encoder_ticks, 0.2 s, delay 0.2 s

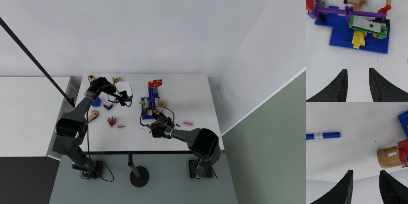R joints 58 99 -49 -56 53 -52, 284 -124 94, 63 -27 -73, 51 85 12, 35. L joints -13 101 -82 -36 63 76, 369 101 174, 16 -51 -85, -96 -27 -2, 30. Camera -120 -36 980, 50 -1 -87, 0 -100 1
2706,3170,1488,1408,2646,1453,35,1900,3200,1114,1642,2764,2913,30

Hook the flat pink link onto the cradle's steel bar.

2598,3167,1460,1522,2685,1477,34,1899,3200,1119,1650,2746,2901,30
